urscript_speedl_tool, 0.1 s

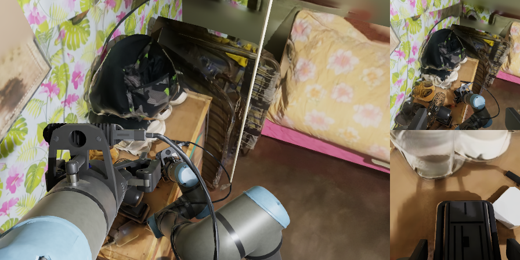R -115 1282 610, -30 81 50, 86 0 51, 88. L -126 498 253, 0 70 71, 100 0 0, 87. Camera 1313, 0 85 52, 100 0 0

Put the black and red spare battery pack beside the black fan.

speedl(in_tool([-0.006, 0.001, 0.008, 0.00, 0.00, 0.00]), a=5) # right
rq_move(0) # right
speedl(in_tool([0.000, 0.000, 0.000, 0.00, 0.00, 0.00]), a=5) # left
rq_move(1) # left
